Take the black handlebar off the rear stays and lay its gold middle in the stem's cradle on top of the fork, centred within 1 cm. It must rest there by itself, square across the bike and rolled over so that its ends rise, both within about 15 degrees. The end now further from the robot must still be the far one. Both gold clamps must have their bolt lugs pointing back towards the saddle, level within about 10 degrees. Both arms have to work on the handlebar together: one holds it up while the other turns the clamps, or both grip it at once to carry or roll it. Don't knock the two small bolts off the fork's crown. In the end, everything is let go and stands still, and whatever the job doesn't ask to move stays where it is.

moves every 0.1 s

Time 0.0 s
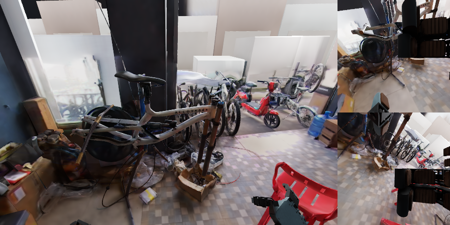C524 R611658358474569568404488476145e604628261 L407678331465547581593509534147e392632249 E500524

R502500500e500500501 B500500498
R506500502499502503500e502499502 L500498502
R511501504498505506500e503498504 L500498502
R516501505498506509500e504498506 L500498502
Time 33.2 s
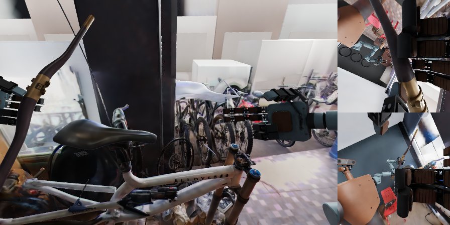C525 R558542344413472460546426451144e626588298 L391537357600497494506580560032e374569305 E500524

R499497500 L505493498501501497490
R499497500 L506492498
R500497500 L506493499501501498490
R500497500 L505494499e493502496
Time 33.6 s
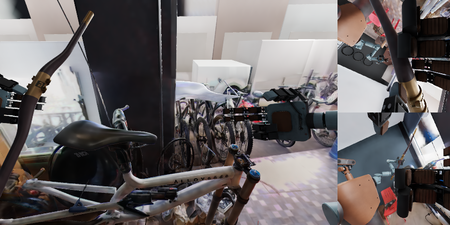C525 R557542344413472460546426451144e625588298 L394535356600494492510579561032e375569305 E500524

R499497500 L505494499501501498490e489502495
R499498500 L503497498
R500498500 L503496499501501499490
R500498500 L504496499
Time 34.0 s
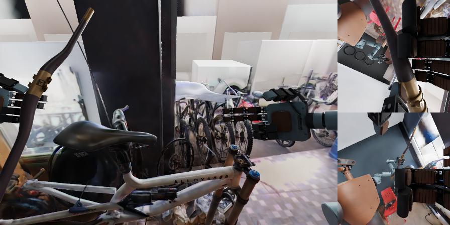C525 R558542346413472460547426451144e626588301 L396534357599492491511578562032e374571306 E500524

R500498500 L503496499e493500496
R500498500 L502496499501500499490e490501495
L502498499
L502498500500501499490
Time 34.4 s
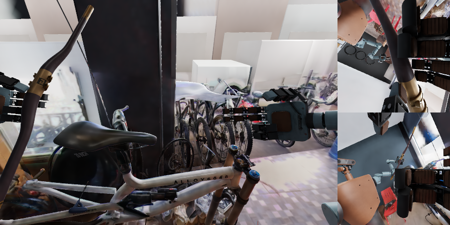C525 R558542346413472460547426451144e626588301 L397534357599491491513577563032e372571305 E500524

R500498500 L502497500
R499498500 L502497499e491501495
R500498500 L502497499e488501494
L501500500500500500490
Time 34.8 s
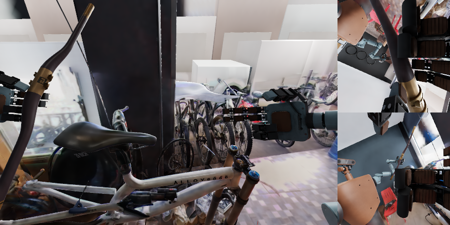C525 R558542346413472460547426452144e626588301 L398533356599490490514577563032e370572303 E500524

R500499500 L501498500
L501498499
L501498499501501499490e492501495
R499498500 L502498500e490502494
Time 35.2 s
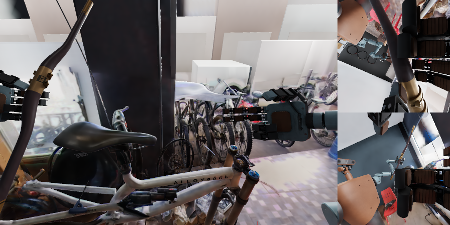C525 R558542346413472460547426451144e626588301 L399532356599489489516575564032e368572303 E500524

L501499500
L501498500
L501498499
L502498499500500499490
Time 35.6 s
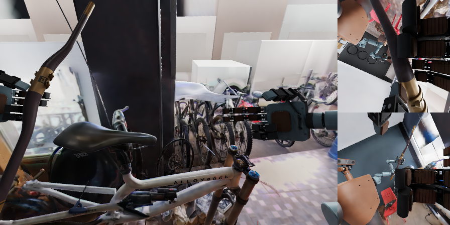C525 R558542346413472460547426451144e626588301 L399532356599489489515576563032e367572302 E500524

L501498500e493501495
Le492500495
hold
hold
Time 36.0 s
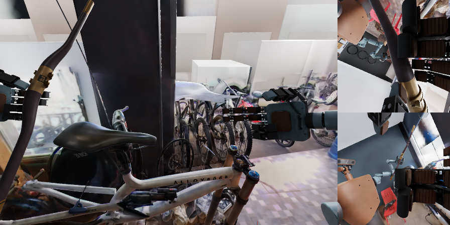C525 R558542346413472460547426451144e626588301 L400531356599489489516576564032e365572301 E500524

hold
hold
hold
L505496499501501499490
L510493497502502498490
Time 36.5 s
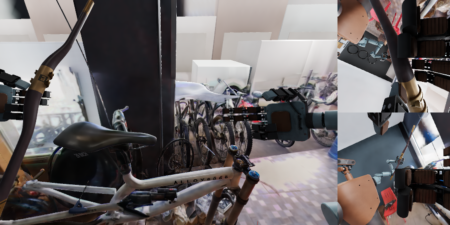C525 R558542346413472460547426451144e626588301 L401531356599487489517575564032e366572301 E500524

L511492496502502498490
L510492497502502498490
L511492497502502498490e497498498
L511492496502501498490e496498497
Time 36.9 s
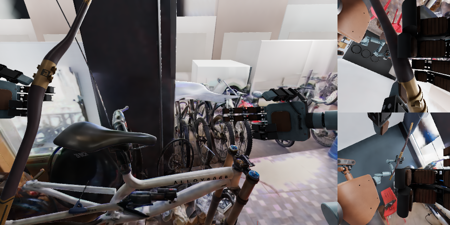C525 R558542346413472460547426451144e626588301 L406527354598484485522572566032e367572302 E500524

L510493496501501499490
L510492497502502498490
L511492497502502498490
L512493497501501498490
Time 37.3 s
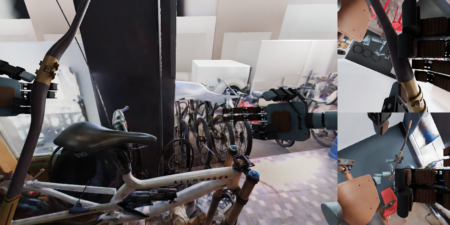C525 R558542346413472460547426451144e626588301 L410524353597482483525570567032e369571303 E500524

L512494497502501498490e500499500
L512494497502502499490e499500499
L512495497501502499490
L512493497502501498490
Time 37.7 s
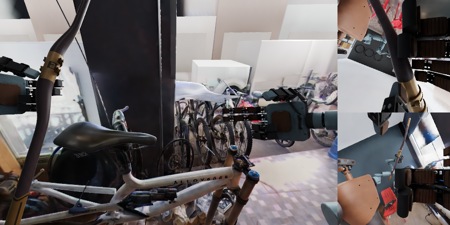C525 R558542346413472460547426451144e626588301 L415522352596480481528568568032e370571303 E500524

L512494497502501499490
L512494497502501499490
L512494497502502499490
L512495497
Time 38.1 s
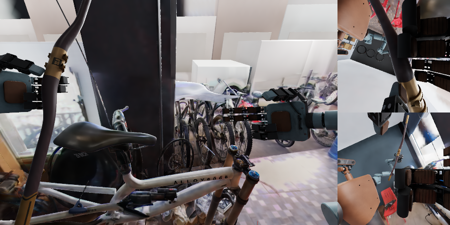C525 R558542346413472460547426451144e626588301 L420520351595479478531565569032e373571305 E500524

L513495497501501499490
L513495497502501498490e503500501
L513495497502501498490e503500501
L512496497502501500490
